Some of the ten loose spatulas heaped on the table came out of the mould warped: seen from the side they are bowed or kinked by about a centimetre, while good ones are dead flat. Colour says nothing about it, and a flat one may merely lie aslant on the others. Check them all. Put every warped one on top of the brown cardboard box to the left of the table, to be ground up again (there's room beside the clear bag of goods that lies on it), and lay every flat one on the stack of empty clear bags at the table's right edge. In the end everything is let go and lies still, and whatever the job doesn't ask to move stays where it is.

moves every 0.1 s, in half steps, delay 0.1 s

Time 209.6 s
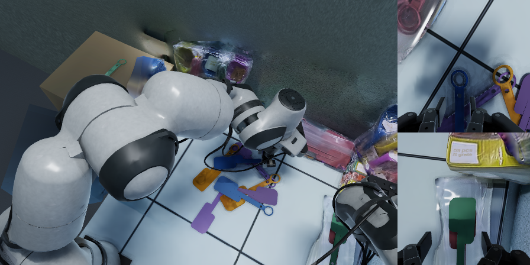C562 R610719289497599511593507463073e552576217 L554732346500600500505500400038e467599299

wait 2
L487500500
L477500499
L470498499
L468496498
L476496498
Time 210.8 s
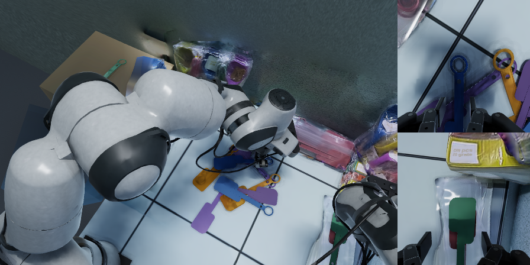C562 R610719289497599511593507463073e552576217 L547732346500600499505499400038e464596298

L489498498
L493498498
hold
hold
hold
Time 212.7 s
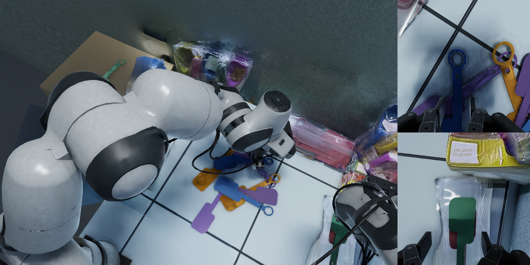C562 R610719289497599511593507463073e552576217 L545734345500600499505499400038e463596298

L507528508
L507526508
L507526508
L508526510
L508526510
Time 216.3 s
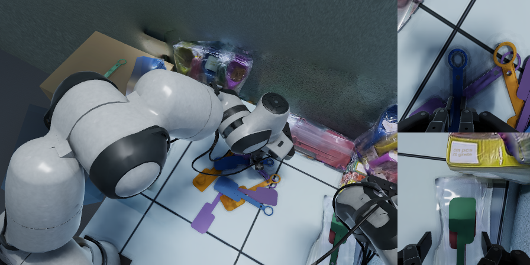C562 R610719289497599511593507463073e552576217 L546735344501600498505498400014e463595298

L499382503
L500360506
L498364507
L499376509
L499418509
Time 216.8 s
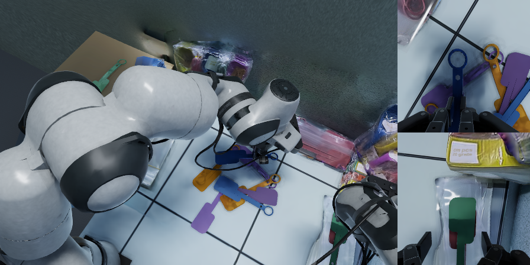C562 R610719289497599511593507463073e552576217 L545714344500600499505499400014e458589292

L501454508
L503480509
L503492509
L505494509
L505494509
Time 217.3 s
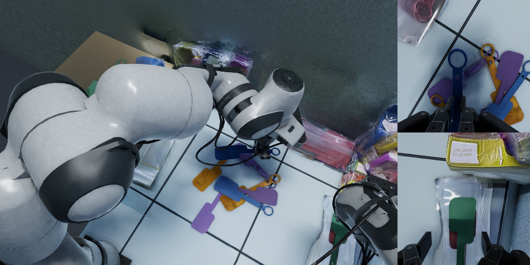C562 R610719289497599511593507463073e552576217 L545711344500600499505499400014e455587289

L506494506
L508494504
L508496504
L505498503
hold
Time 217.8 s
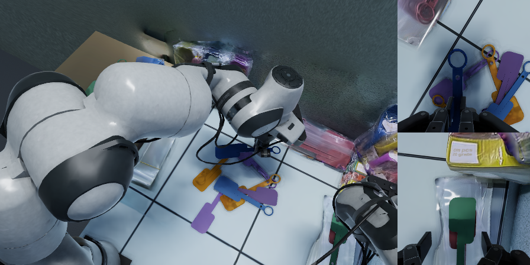C562 R610719289497599511593507463073e552576217 L545710345500600499505499400014e455587290

hold
L502504499
L502504499
hold
hold
hold
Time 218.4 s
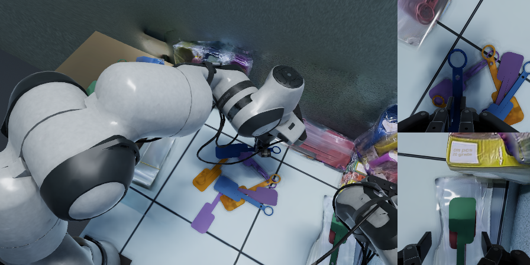C562 R610719289497599511593507463073e552576217 L546710345500600499506499400014e455587290

hold
hold
R486502509500502500465 L475486515500494500490
R470504518498504501465 L452474527502488499490
R470504518498504501468 L450472527502488499490
R459506522498506501486 L431462534503484501490
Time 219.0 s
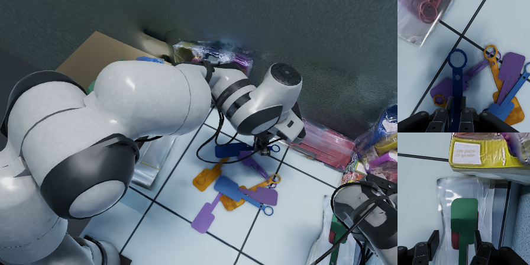C562 R608719291497599511592507463038e552576217 L544709348501600498509498400014e454586290

R453508524497506499500 L418454532505482503490
R446510529497508499500 L407450531505480503490
R441512531497508499500 L399446532505480503490
R439514531497508499500 L396444531505478503490
R441514531497506497500 L396446529507478502490
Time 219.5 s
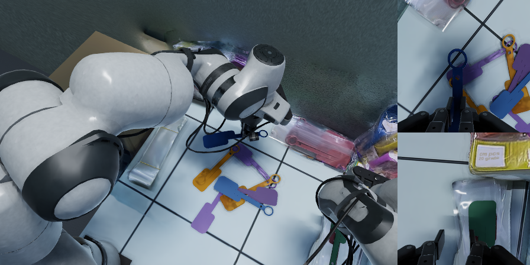C562 R598720297496599510590508458038e550576219 L531701357500600500521500402014e448583287

R443516532497506497500 L398448528507478502490
R444516534499506496500 L397450526507476502490
R444518534499506496500 L399450526505476503490
R446520533498508494500 L400450528504474501490
R446522535498508494500 L401450527504474501490
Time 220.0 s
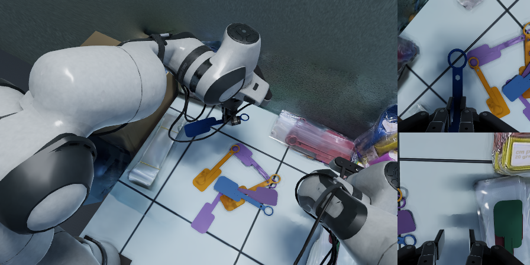C562 R588720302496600508589508454038e549576220 L517694364499600502531502405014e442580283

R447524537498508494500 L403452526504474501490
R446526539498506494500 L403452526505474503490
R446528541499506496500 L403452526507474502490
R449530543499506496500 L405454526507472502490
R450532544499506496500 L404454528507472502490
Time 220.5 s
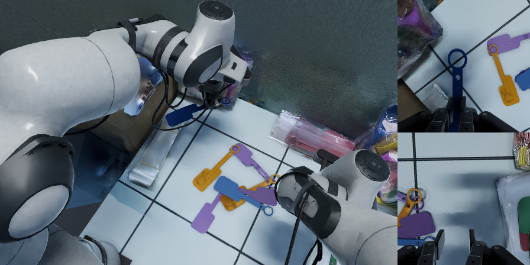C562 R576720307497600507586506450038e547576221 L501685373498600504544504410014e436577279

R449532549499508496500 L401456527507472502490
R450530553499508496500 L402458529505472503490
R449530555499506496500 L400464529505472503490
R447530556497506497500 L399470532506472504490
R447532556497506497500 L401474533508472504490
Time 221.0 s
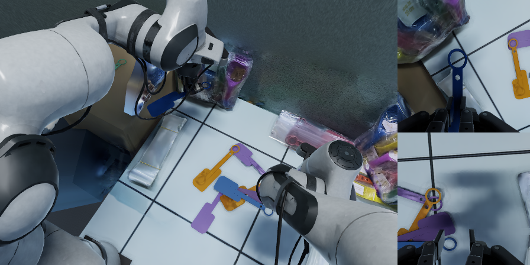C562 R567721312498600506584505446038e546577225 L487679380498600505554505416014e433576277

R447532556497506497500 L400480536508472504490
R445532555497506499500 L399484538508474506490
R446532552497506499500 L398488541508474506490
R444532553497506499500 L398490543508474506490
R443532551497508497500 L397492545508472506490
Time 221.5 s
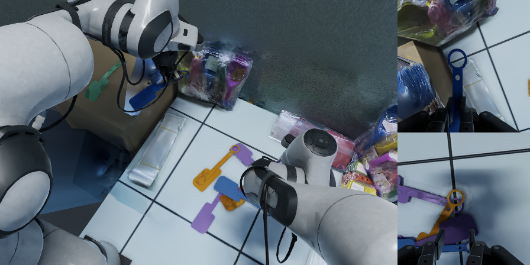C562 R558723319498600505582504443038e545578230 L471678388498600505565506424014e430576277

R443532551495508497500 L400492548509474508490
R441532551495506497500 L402494552509474508490
R441532550496506499500 L403496556509474508490
R441532550496506499500 L405500557509474508490
R440534548496506499500 L403502562509472508490
